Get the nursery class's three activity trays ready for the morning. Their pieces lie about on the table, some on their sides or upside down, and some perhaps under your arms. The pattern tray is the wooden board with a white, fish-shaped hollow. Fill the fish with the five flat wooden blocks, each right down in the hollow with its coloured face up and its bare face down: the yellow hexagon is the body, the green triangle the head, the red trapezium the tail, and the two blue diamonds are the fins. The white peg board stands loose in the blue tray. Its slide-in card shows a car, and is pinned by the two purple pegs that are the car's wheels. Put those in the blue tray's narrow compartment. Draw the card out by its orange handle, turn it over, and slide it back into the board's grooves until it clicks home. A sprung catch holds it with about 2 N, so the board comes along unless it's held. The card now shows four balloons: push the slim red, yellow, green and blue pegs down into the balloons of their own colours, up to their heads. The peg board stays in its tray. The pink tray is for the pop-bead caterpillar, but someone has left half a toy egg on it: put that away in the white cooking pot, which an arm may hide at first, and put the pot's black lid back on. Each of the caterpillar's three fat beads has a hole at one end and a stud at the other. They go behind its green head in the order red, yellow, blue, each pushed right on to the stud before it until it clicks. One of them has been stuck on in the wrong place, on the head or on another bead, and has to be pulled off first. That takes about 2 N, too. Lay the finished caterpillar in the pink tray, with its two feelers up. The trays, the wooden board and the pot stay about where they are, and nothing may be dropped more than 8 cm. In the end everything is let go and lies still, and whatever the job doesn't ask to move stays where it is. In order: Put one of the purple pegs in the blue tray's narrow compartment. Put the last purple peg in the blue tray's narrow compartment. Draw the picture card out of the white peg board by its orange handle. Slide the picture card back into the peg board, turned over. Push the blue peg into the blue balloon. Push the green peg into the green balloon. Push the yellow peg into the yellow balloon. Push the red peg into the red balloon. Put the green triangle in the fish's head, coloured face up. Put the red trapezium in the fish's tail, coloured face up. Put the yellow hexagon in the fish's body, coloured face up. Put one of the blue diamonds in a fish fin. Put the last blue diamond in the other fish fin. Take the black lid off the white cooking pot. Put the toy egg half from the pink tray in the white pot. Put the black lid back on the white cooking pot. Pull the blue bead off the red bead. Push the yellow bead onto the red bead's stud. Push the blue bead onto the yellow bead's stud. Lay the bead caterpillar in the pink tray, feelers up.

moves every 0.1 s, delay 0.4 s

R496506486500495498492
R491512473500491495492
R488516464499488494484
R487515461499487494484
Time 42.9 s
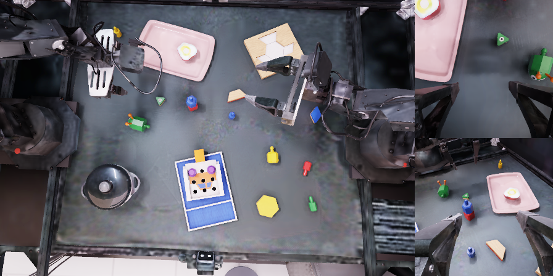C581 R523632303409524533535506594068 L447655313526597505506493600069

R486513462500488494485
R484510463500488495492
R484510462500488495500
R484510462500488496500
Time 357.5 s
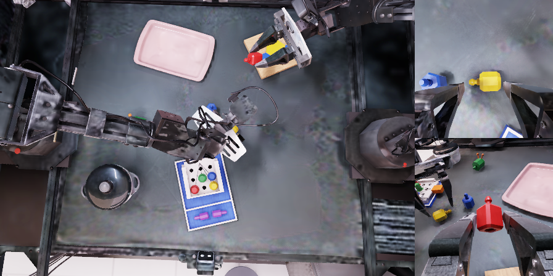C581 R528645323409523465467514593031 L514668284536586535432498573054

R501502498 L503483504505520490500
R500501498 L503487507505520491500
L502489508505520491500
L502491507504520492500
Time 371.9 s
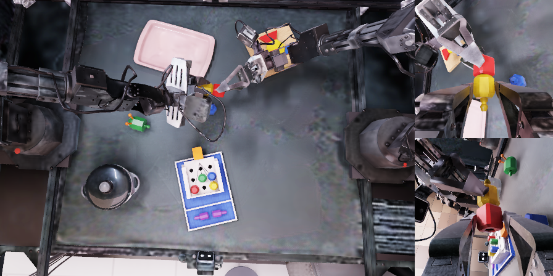C581 R504650303408502461494598520031 L500650305568566531514446583027

R502503503 L498499501
R503503502 L497499502
R502502503 L498500501
R501502503 L489491497
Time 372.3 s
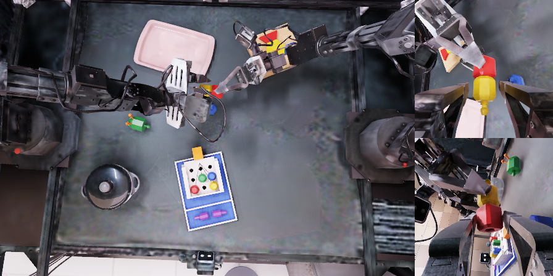C581 R503649301408501460492598519031 L500650304568567530514447584041

R501501503 L481482491
L482485489495499498500
L486495486489498497500
R506498486500497499490 L495507489487498497509
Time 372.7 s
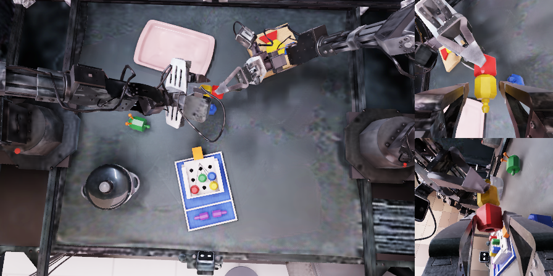C581 R503649301408501460493598520031 L500649304568567530515447584041

R512495473499494499490 L502514493486497497509
R516493462499492499490 L505518497487497497505
R517492454499490500490 L504522498486496499500
R518493452500489500490 L505522498487498499500
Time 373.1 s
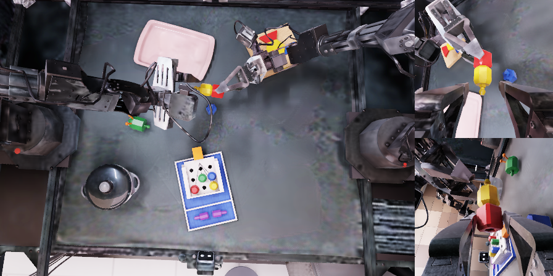C581 R504649302408502460493598520031 L494645301569567527512453587043

R518493454500489500490 L505521498487497499500
R518494457499490500490 L505520498487497500500
R516495461499491500490 L504519498488498501500
R515497466499492500490 L504516499490498501500
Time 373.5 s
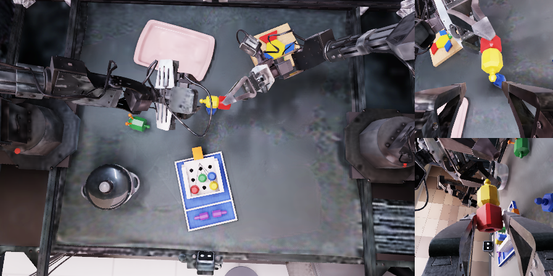C581 R508647292412502453492598519031 L496649299571568518508467594049

R513498471500493500490 L504513499492499501500
R510498476499494499490 L503511500494500501500
R508499482499495499490 L504507500496501501500
R506501488499497499490 L505507500496500501500
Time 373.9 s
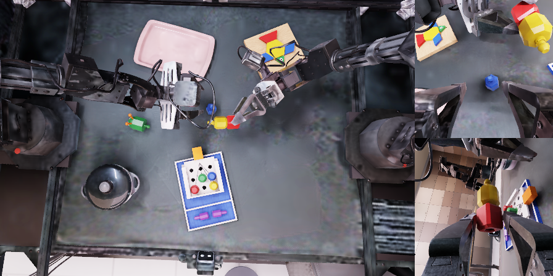C581 R513644279417501444489598519031 L497655298572569511504481598049

R504502492 L506508501495500501500
R504503493 L506509501495500501500
R504503493 L506508501495499500500
R503502493 L506508501495499500500
